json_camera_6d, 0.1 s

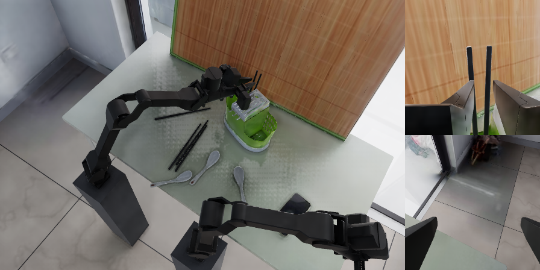R 442 325 893, 73 46 51, -18 84 -50, 86. L 176 -193 1238, 89 -30 36, 45 75 -49, 19. Camera 1183, 0 -52 -86
{"right": {"position": [0.442, 0.325, 0.893], "rotation": [0.660, -0.274, -0.699, -0.182, 0.844, -0.504], "gripper": 0.086}, "left": {"position": [0.176, -0.193, 1.238], "rotation": [0.124, -0.594, -0.795, 0.448, 0.749, -0.489], "gripper": 0.019}}

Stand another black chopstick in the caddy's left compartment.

{"right": {"position": [0.442, 0.325, 0.892], "rotation": [0.660, -0.274, -0.699, -0.182, 0.845, -0.503], "gripper": 0.086}, "left": {"position": [0.142, -0.184, 1.225], "rotation": [0.213, -0.656, -0.724, 0.456, 0.723, -0.520], "gripper": 0.020}}
